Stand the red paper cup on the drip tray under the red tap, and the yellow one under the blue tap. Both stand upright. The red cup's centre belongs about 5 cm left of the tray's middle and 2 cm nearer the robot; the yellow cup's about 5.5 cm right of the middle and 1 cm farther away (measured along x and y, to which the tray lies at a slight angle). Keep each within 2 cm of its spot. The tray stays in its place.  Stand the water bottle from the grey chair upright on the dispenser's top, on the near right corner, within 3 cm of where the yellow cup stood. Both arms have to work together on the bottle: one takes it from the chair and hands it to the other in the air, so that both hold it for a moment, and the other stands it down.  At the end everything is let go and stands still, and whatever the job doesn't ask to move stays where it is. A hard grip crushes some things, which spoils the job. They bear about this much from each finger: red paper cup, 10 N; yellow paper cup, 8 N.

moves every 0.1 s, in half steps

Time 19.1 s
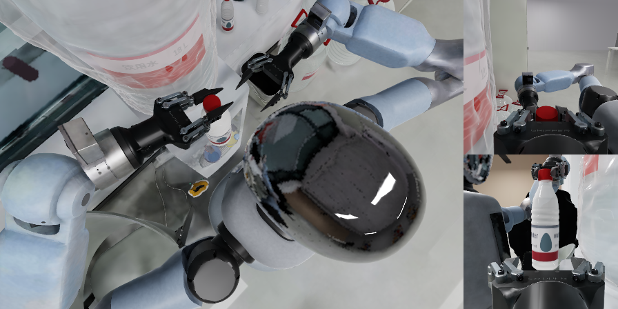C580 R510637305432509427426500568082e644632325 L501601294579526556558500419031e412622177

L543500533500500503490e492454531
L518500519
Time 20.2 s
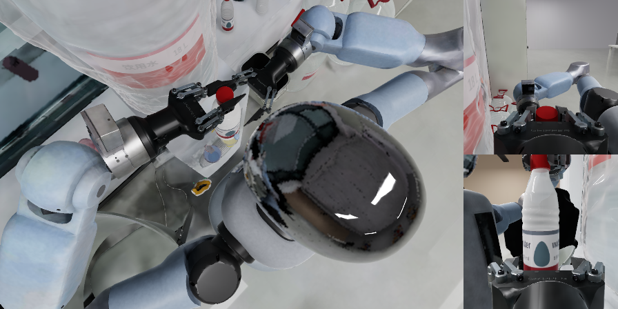C580 R498638295431509428427500569082e639631333 L505601297578528556558500419031e411617180

R470504450
R480502460
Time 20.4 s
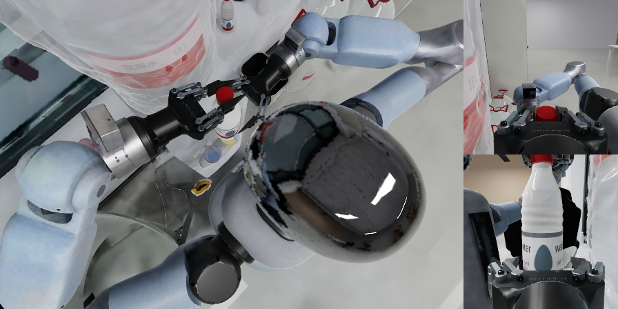C580 R495638291432509427427500568082e637630337 L505601297578528556558500419031e411617180

R489502476499498501460
R497502486499498501460
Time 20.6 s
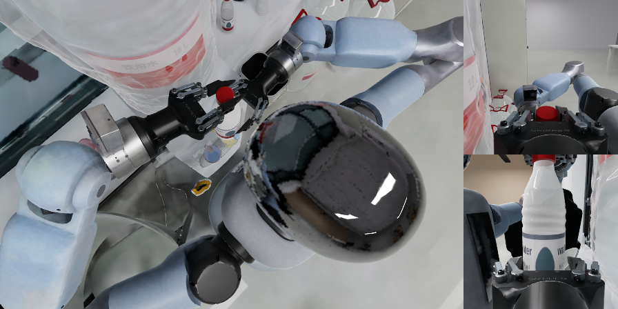C580 R494638289432508427427500568066e636630338 L505601297578527556558500419031e411617180

R500502494500500500460
R501502496500500500460
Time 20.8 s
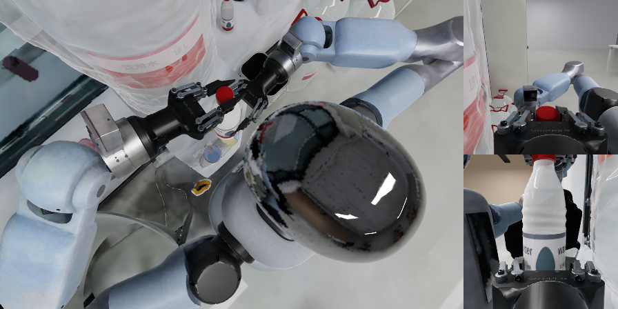C580 R494638289432508427427499568059e636630338 L505601297578527556558500419031e411617180

R501502496499498499460
R501502496499498499460
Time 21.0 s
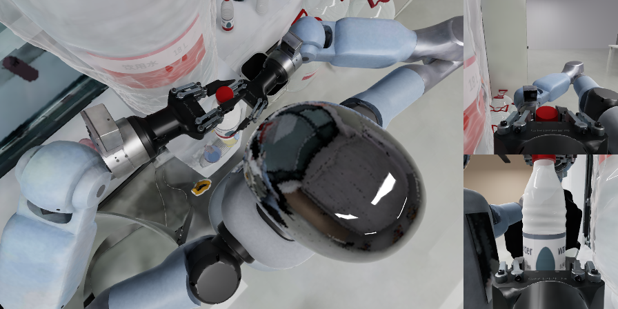C580 R494638289432508427427500568059e636630339 L505601297578527556558500419031e411617180

R501502496
R503502497
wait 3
L500500500500500500527
